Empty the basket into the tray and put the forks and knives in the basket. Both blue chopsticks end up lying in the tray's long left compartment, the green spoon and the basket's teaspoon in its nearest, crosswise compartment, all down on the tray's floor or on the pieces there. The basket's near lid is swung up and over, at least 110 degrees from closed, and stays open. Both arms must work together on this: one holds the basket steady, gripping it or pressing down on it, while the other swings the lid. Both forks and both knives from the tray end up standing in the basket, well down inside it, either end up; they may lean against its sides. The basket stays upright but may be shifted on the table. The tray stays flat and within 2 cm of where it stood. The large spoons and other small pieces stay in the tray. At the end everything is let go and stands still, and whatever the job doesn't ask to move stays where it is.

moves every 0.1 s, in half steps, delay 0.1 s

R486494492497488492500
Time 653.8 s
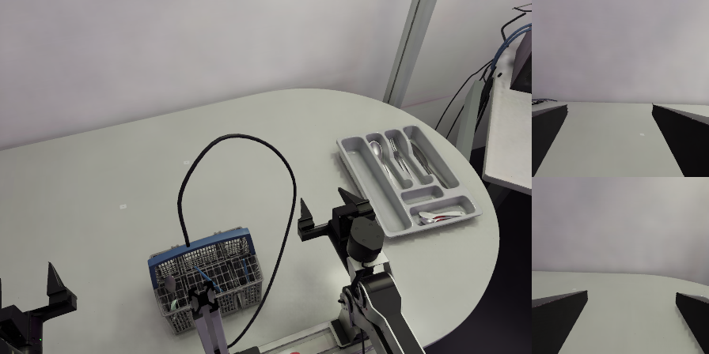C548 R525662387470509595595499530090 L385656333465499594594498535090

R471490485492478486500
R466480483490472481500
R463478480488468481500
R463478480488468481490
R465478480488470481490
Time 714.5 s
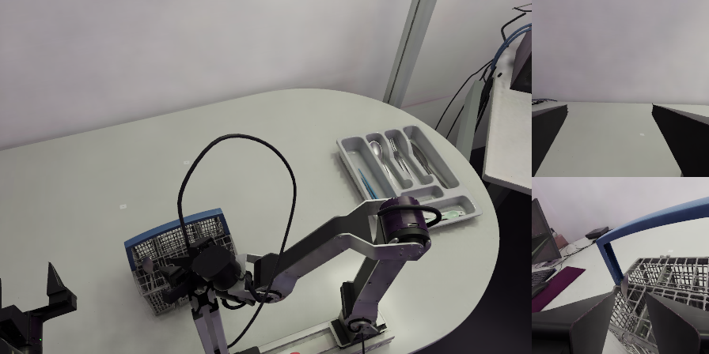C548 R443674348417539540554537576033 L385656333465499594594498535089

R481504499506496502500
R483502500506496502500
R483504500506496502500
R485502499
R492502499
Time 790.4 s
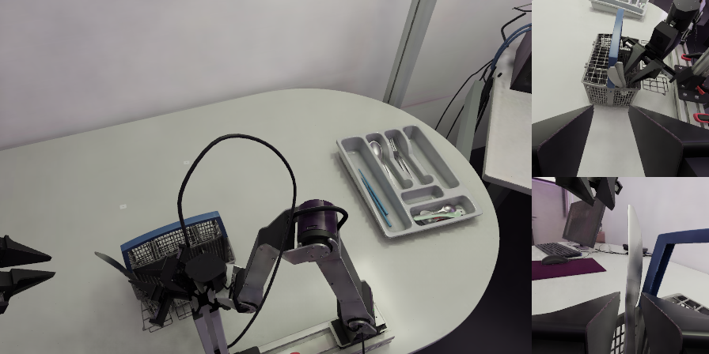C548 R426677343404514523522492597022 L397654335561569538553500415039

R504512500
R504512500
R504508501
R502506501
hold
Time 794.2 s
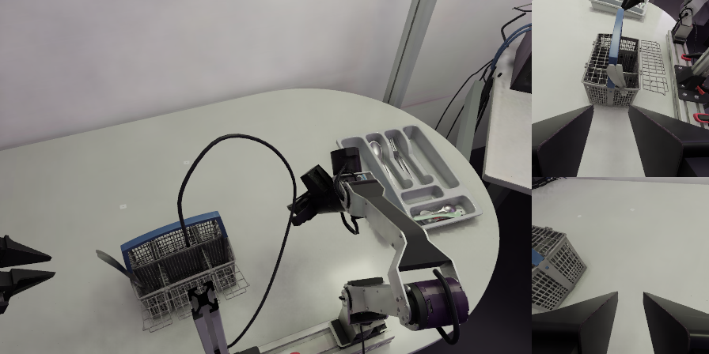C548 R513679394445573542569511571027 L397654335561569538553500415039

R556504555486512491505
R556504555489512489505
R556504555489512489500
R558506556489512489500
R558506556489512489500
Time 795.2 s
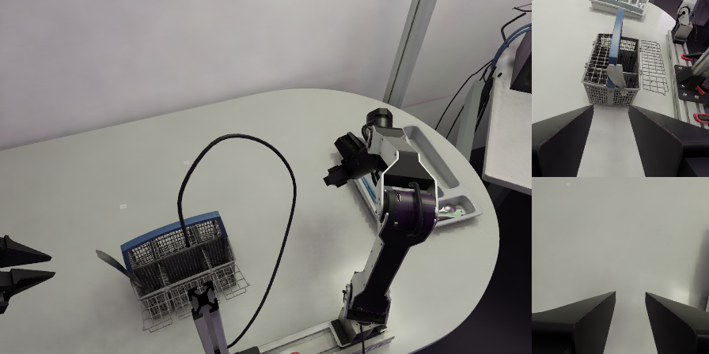C548 R540684418466588533583511555031 L397654335561569538553500415039

R561510553491510490500
R562512551491510490500
R560510550491510490500
R562510551491510490500
R562512551493510491500
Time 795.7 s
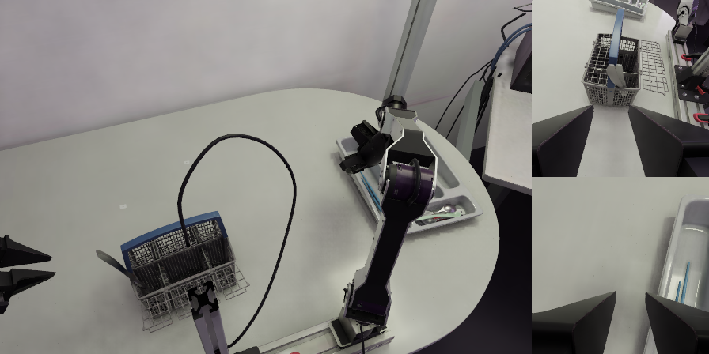C548 R553687428475593528587509548031 L397654335561569538553500415039

R564512550493510489500
R563514547493510489500
R563514549495510492500
R563514547495510492500
R566516546495510490500
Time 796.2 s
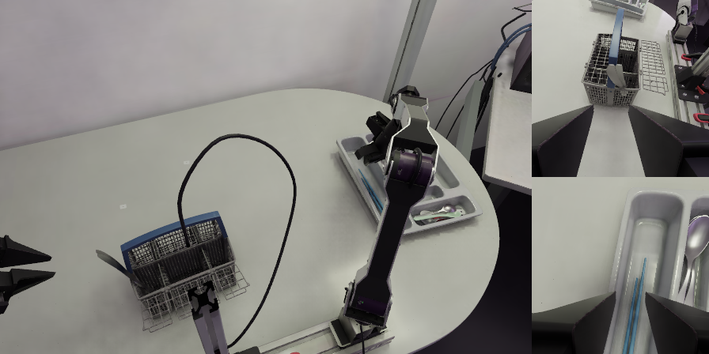C548 R569691439485596524592504539031 L397654335561569538553500415039

R566516546497510490500
R564516546497510490500
R567518544498510489500
R565518544500510489500
R541510528500506494500
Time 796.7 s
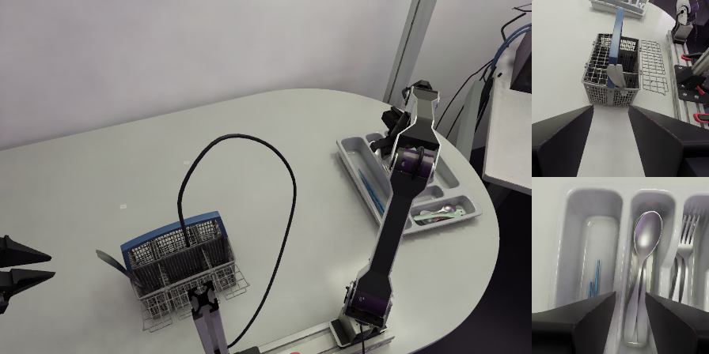C548 R585695449495598522595497532031 L397654335561569538553500415039

R536508524500506494500
R536508524500506494500
R537508527503508493500
R529508515501506496500
R523504513501504496500
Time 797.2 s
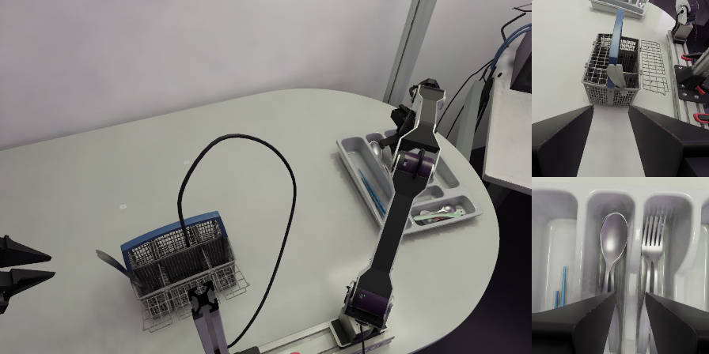C548 R593698453501598522596493528031 L397654335561569538553500415039

R520502514501504496500
R518502513501504496500
R517504511500504496500
R516502508
R515502510501504498500
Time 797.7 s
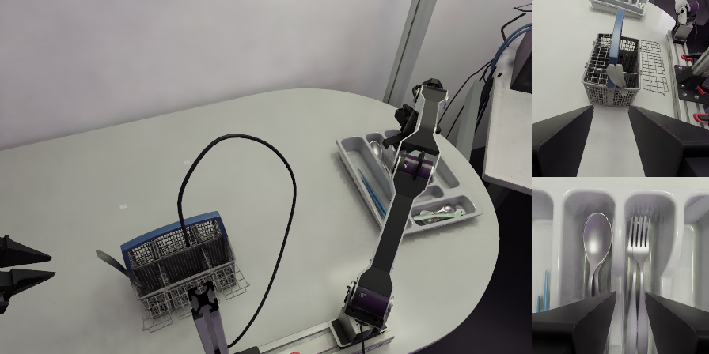C548 R596699456504598522596490527031 L397654335561569538553500415039

R516500508501504496500
R512500507
R507498505
R503498503
R502496501
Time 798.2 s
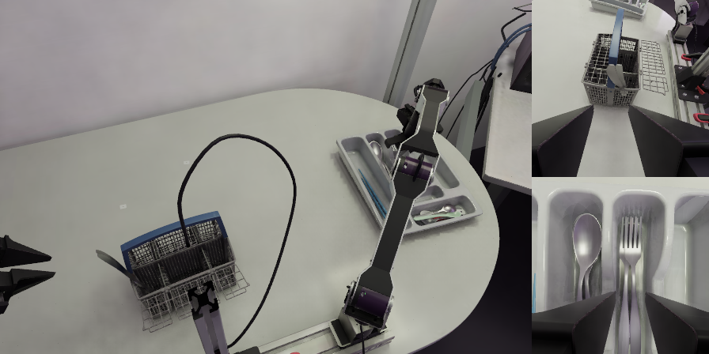C548 R598700457505597522596489526031 L397654335561569538553500415039

R502496501
R502496501
R502496501
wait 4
R502518505498502499493
R503534510496502499493
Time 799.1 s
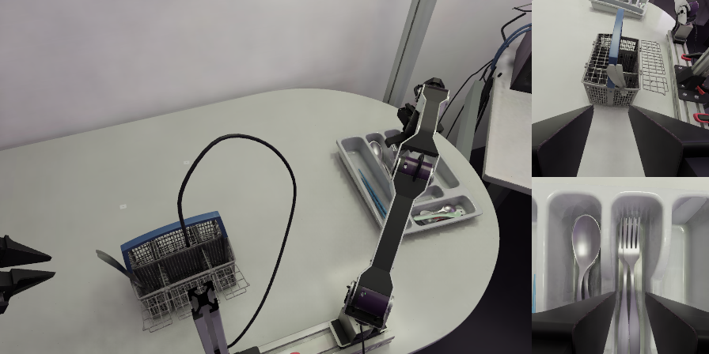C548 R599699458506597522596488524029 L397654335561569538553500415039

R500544513
R497530507
R498522506496500499500
R498518506
R497518507
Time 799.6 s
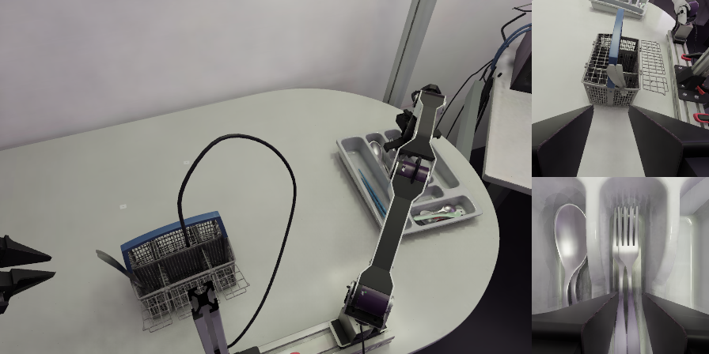C548 R600706459507598519597488523025 L397654335561569538553500415039

R496520505
R498518506498500499500
R498518506
R496520505
R497516503
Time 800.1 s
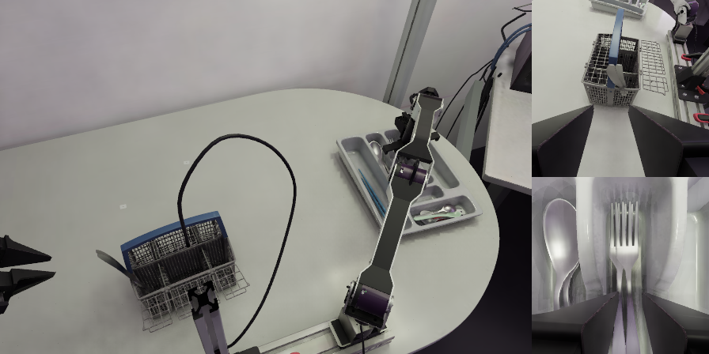C548 R600709459508598518597488523025 L397654335561569538553500415039

R497514503498498499476
R495514502498498499476
R496514500497498501488
R493514497
R494514498
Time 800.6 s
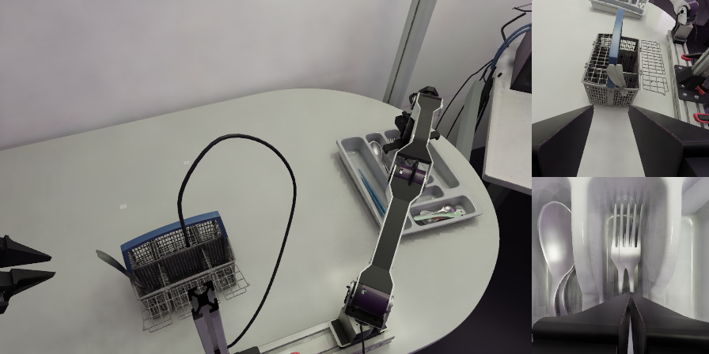C548 R601709460509598519596486523000 L397654335561569538553500415039

R494514498
R494514498
R494514498
R494514498
R494514498
R494514498
R494514498
R494514498
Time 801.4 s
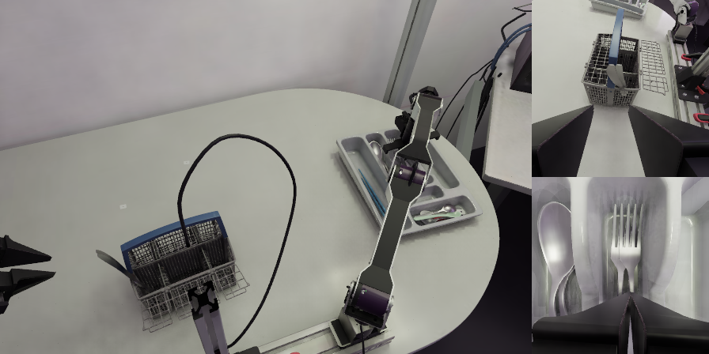C548 R601709460509598519596486523000 L397654335561569538553500415039

R493514497
R494514498
R493502495
R493492495499498502500
R491492495499498502528
R489492496499500502528
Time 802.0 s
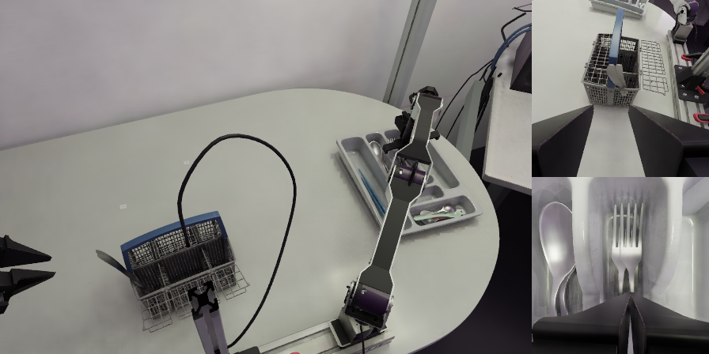C548 R601709460509598518596487523004 L397654335561569538553500415039

R494492500500500500521
R499490502
R501490503
R501488503
R501488503
R501490503
R501492503
R501494503
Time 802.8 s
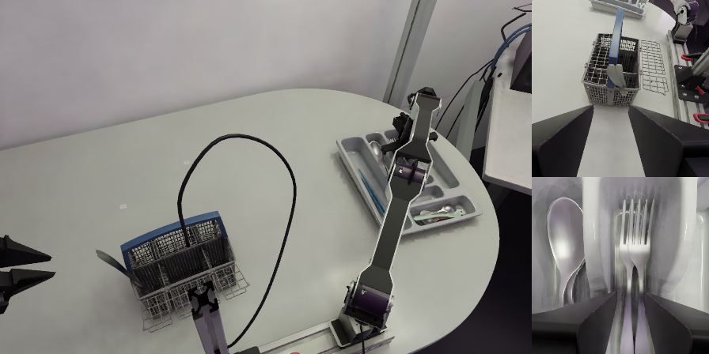C548 R599709459508598517596488524028 L397654335561569538553500415039

R501494503
hold
hold
hold
hold
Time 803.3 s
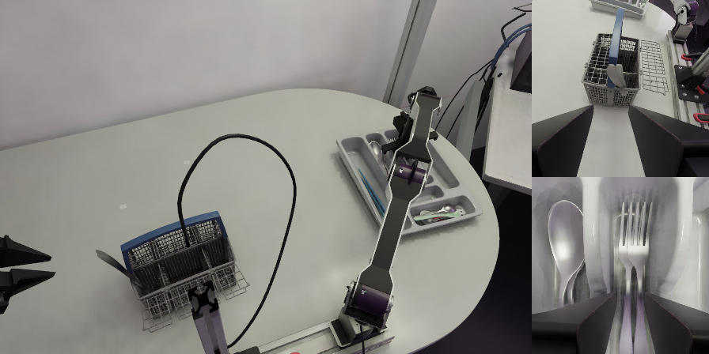C548 R599709459508598518596488524028 L397654335561569538553500415039

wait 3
R504502501
R506504502
R506510502
R503516499
R501518498
R499518497
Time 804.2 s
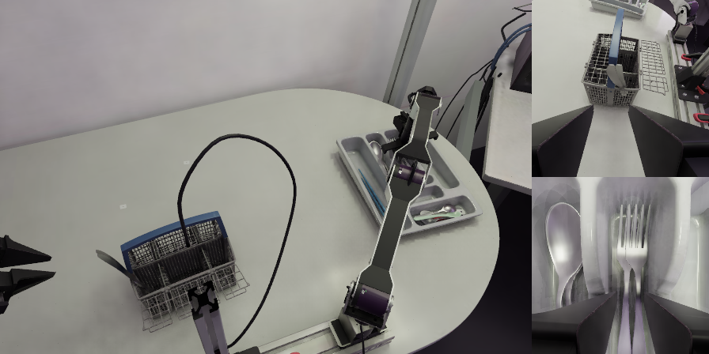C548 R599710460508598518596488523028 L397654335561569538553500415039

R499510497500500500472
R501502498500500500472
R501502498500500500485
R500502500500500500488
R500504500500500500495
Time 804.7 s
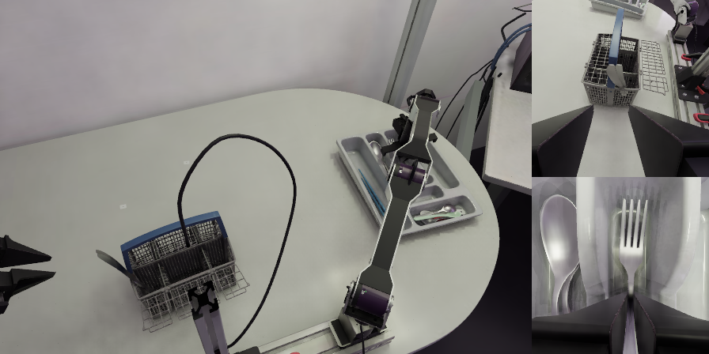C548 R599711459508598518596488523006 L397654335561569538553500415039

R502502501500500500495
R502502501500500500496
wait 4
R500472500504498501496
R500444500508498501496
R486416492516498504496
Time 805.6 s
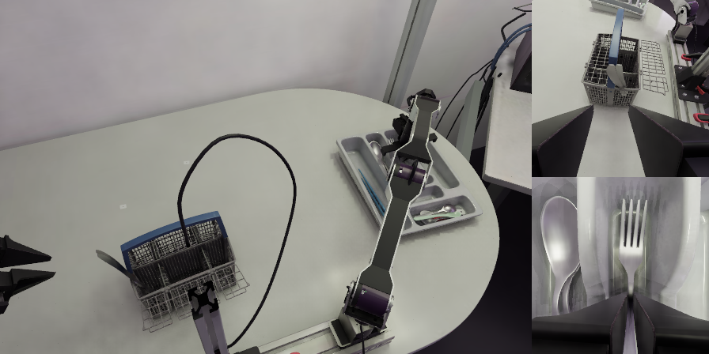C548 R599710459507598518596488524005 L397654335561569538553500415039

R473396486521500506496
R457410473519500505496
R447434465515500506496
R436456461511500506496
R432462459511500506496
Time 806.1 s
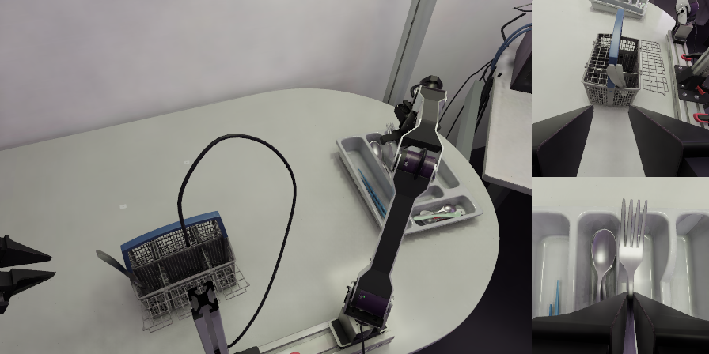C548 R590692454503595532597490522005 L397654335561569538553500415039

R431462461513498505496
R434462460513500505496
R434464460513500505496
R434466460513498505496
R435468458513498505496
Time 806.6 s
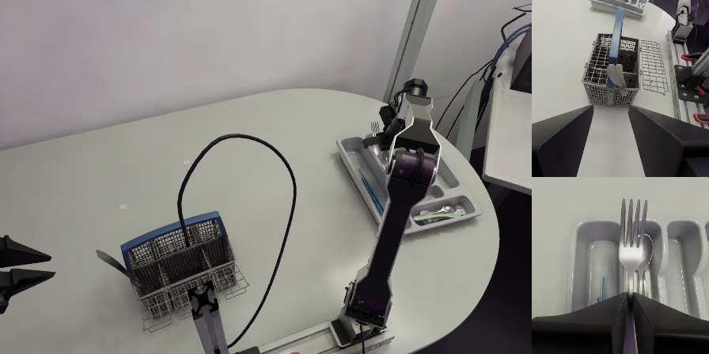C548 R575686446499591541597492521005 L397654335561569538553500415039

R435470458513500505496
R432470459516500504496
R432470459516498504496
R433470457516498504496
R435472458518498504496
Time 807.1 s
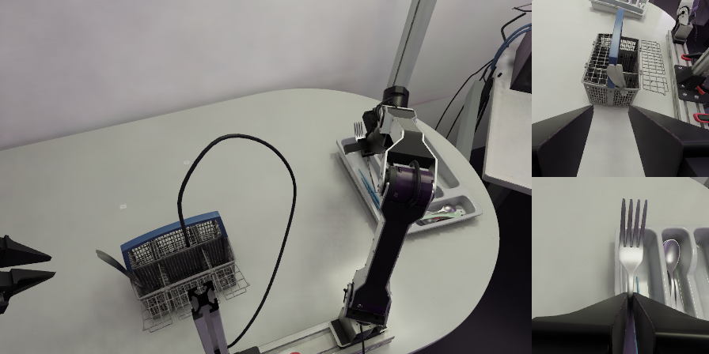C548 R559680437495586551598494520005 L397654335561569538553500415039

R435472456518498504496
R436474454518498504496
R435472456518498504496
R437472457519498505496
R437472457519498505496
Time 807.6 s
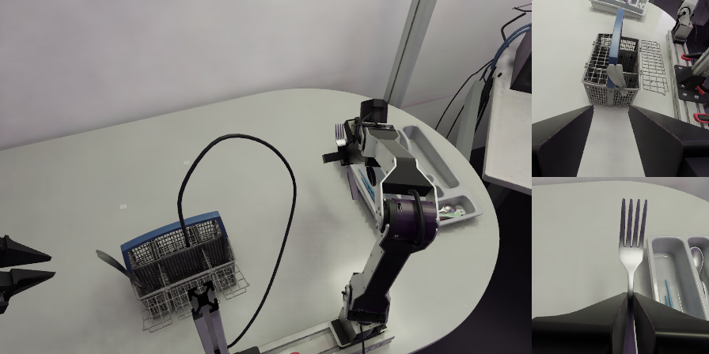C548 R545675428491579561598496520005 L397654335561569538553500415039

R440474456519498505496
R438474455521496506496
R439472453521496506496
R439472453521496508496
R440472454522496508496
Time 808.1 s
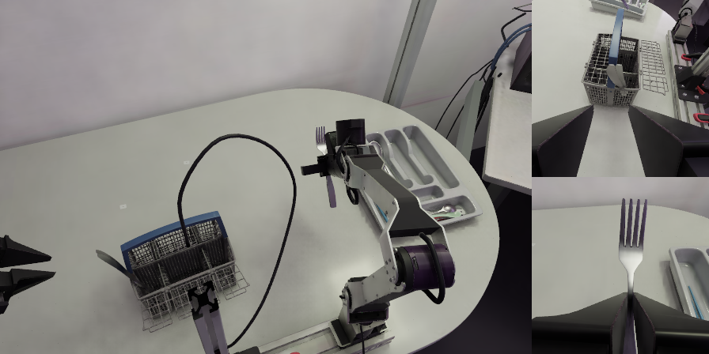C548 R531670418486568572598498521005 L397654335561569538553500415039

R440472454522496508496
R439472453522496508496
R439470453522494508496
R439470451522494508496
R441470452522494510496
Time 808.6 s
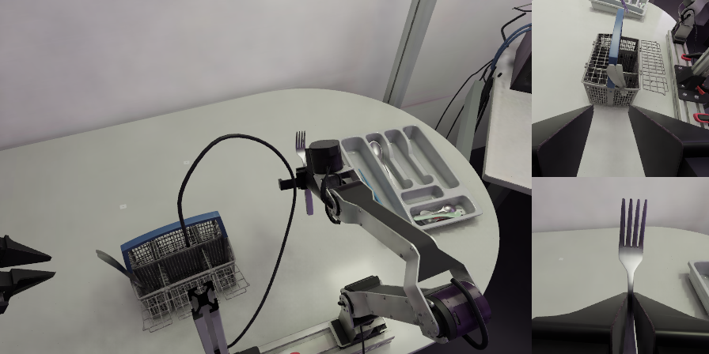C548 R515664407480553582597501523005 L397654335561569538553500415039

R439470451521492512496
R440472450519492512496
R440472450519492512496
R440474450519490512496
R440474450519490512496
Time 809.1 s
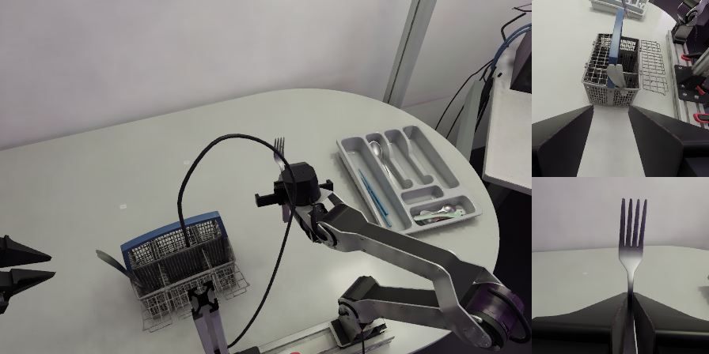C548 R501657395472538588596505528005 L397654335561569538553500415039

R441478448517490511496
R441478448515490512496
R441482448515490512496
R440484450513492511496
R439490447511492511496
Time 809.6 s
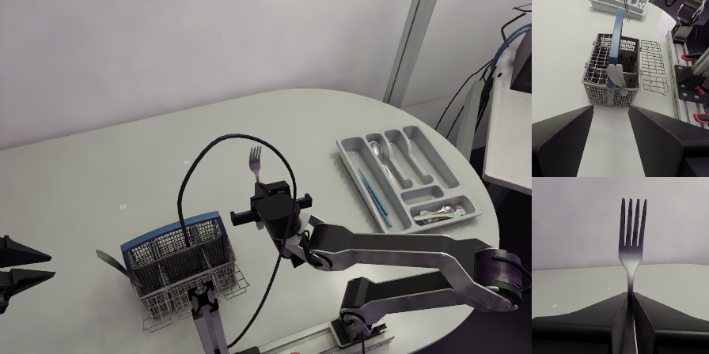C548 R488652383464522591593510534005 L397654335561569538553500415039

R440492450512490509496
R461496466507492505496
R468500471505496504496
R470498472506498507496
R463498469506494507496
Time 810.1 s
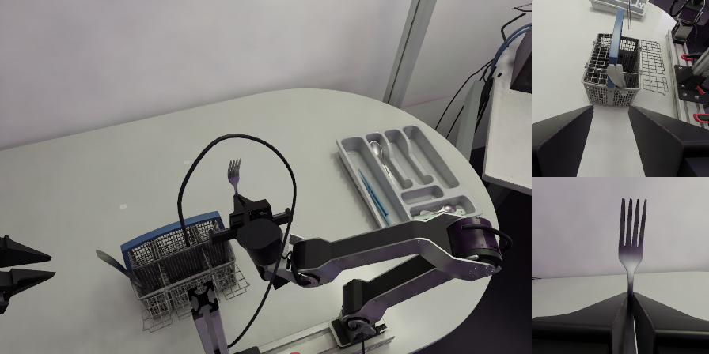C548 R478651374459514590591513539005 L397654335561569538553500415039

R475498480503496503496
R480498484503498503496
R484496485
R482498485503498503496
R485496488
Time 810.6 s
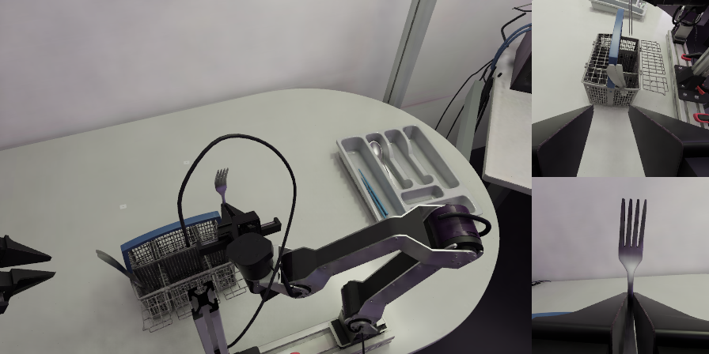C548 R473651370457511589590513542005 L397654335561569538553500415039

R487496489503498503496
R487496489
R487498489
R490496492501500503496
R495494496
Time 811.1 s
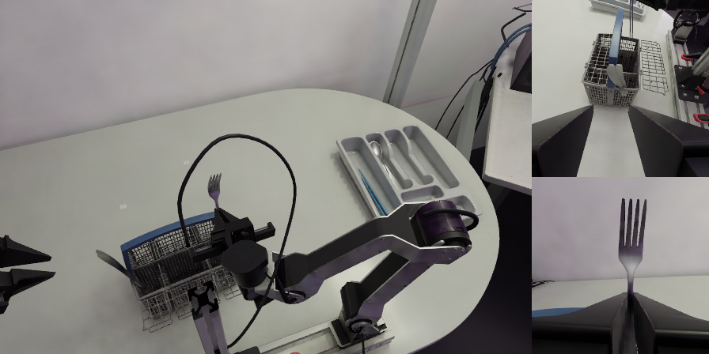C548 R470652368456509589589513543005 L397654335561569538553500415039

R499494497
R500496500
R500496500
R500494500
R500496500
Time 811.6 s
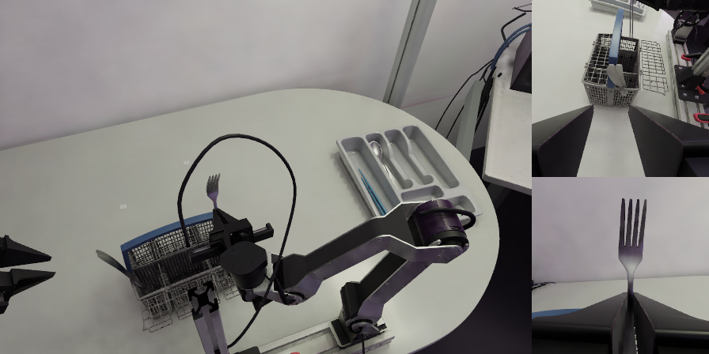C548 R470652368456509589589514543005 L397654335561569538553500415039

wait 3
R503520499
R503544497
R507572494
R507582494500498494496
R506560496500498494496
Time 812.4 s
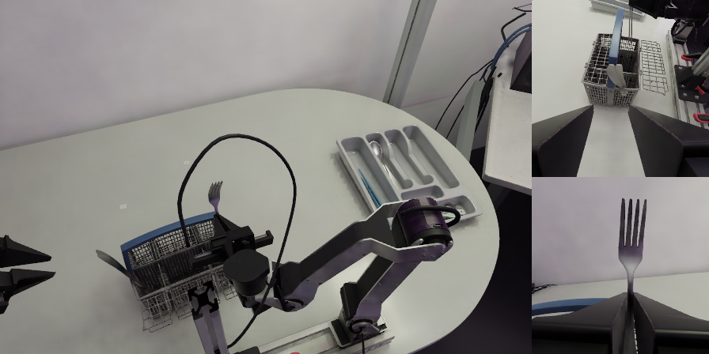C548 R470659367455507589589518543005 L397654335561569538553500415039

R506554496500498494496
R504548495
R504550495
R505542498500498494496
R505534498
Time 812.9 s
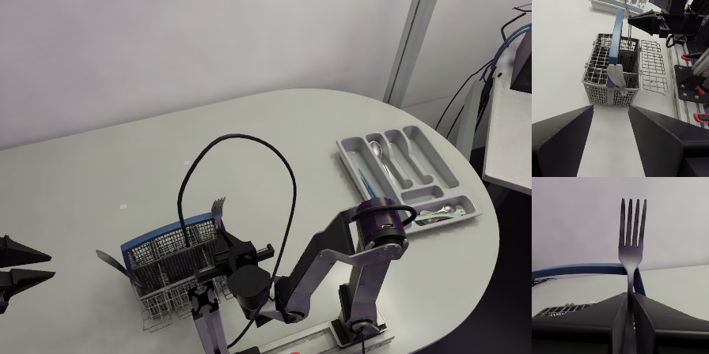C548 R470669366455508589588517544005 L397654335561569538553500415039

R504530500
R504526500
R504524500
R505524498
R503524497
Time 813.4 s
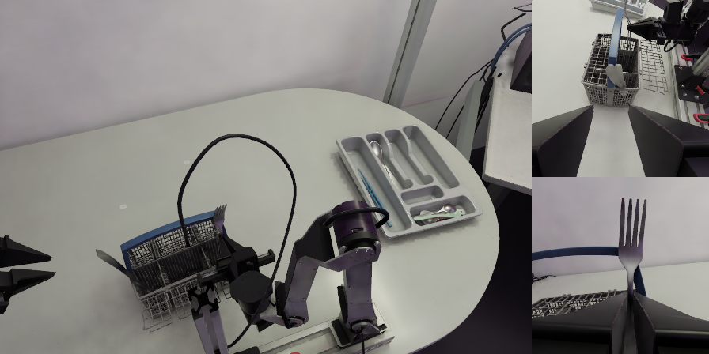C548 R471673366455508589588517544005 L397654335561569538553500415039

R503522499
R504514500499500497526
R504508500499500497526
R504506500501500498519
R502504501
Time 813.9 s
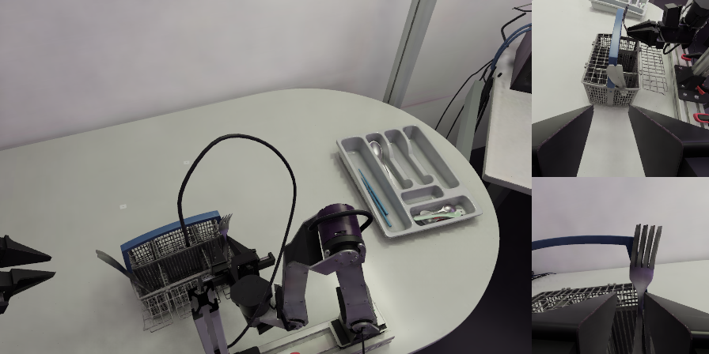C548 R471675366454508589588517544030 L397654335561569538553500415039

R504506501
R504506501
R503504499
hold
hold
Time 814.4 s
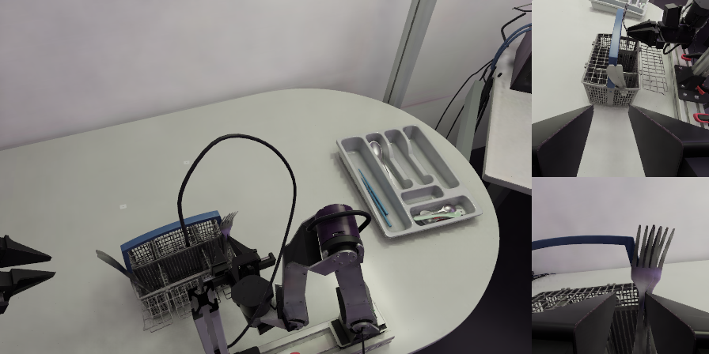C548 R471676366454508589588516544030 L397654335561569538553500415039

hold
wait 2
R508488490
R516476480
R519446477499500504514
R521426478499500504514
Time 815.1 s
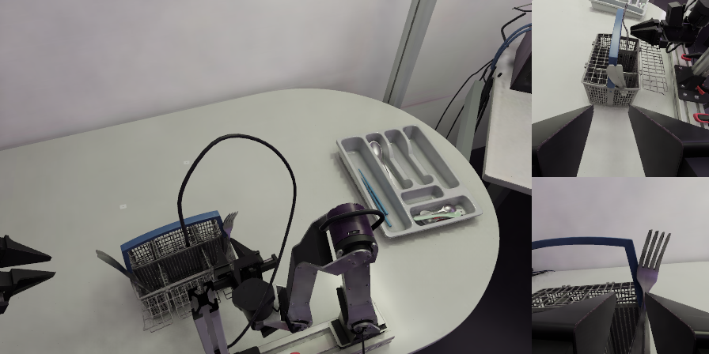C548 R474673363455510589589512544036 L397654335561569538553500415039

R517424483499500508509
R511436487498500510500
R505462493497500507500
R501478496498500506500
R498488499
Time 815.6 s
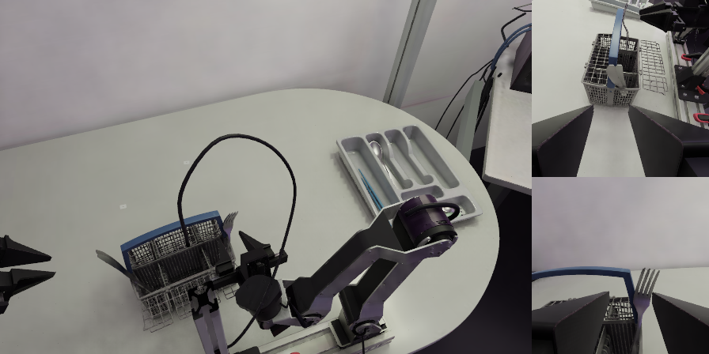C548 R477663360455510589589513544044 L397654335561569538553500415039

R498492499
R498494499
R500494500
R500496500
hold
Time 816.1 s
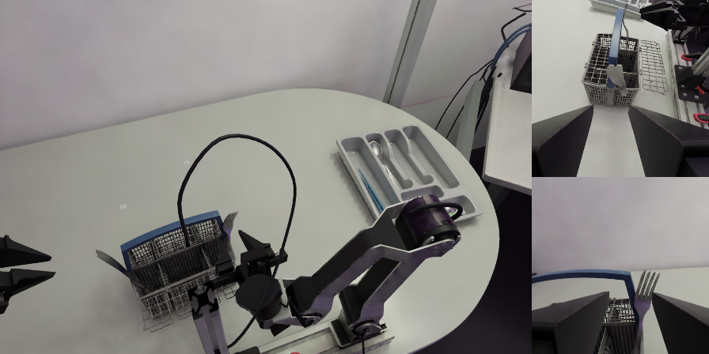C548 R477662360455509589589514544044 L397654335561569538553500415039

hold
hold
hold
hold
hold
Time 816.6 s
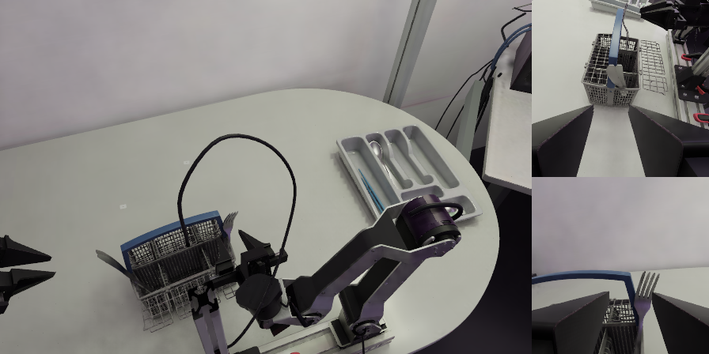C548 R477662360455509589589514544044 L397654335561569538553500415039

hold
hold
hold
hold
hold
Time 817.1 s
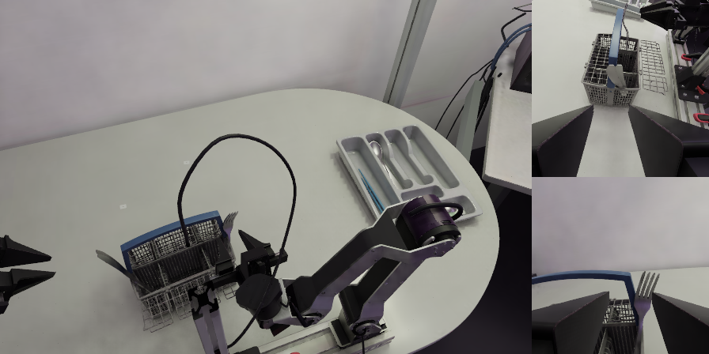C548 R477662360455509589589514544044 L397654335561569538553500415039

hold
hold
hold
hold
hold
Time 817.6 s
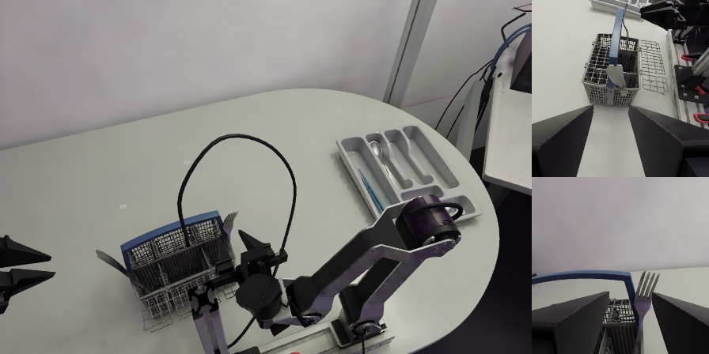C548 R477662360455509589589514544044 L397654335561569538553500415039

done
